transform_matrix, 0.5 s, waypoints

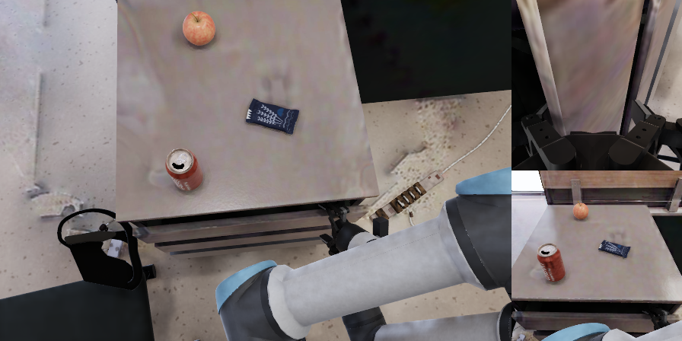R 319 -186 -151, 58 31 -75, -80 5 -60, 85. Camera 154 18 889, 30 -5 -95, -16 -99 0
matrix: 0.151 -0.799 0.582 0.319 -0.950 0.046 0.310 -0.186 -0.275 -0.600 -0.751 -0.151; gripper: 0.085

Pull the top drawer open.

matrix: 0.138 -0.828 0.543 0.300 -0.949 0.047 0.313 -0.186 -0.285 -0.558 -0.779 -0.149
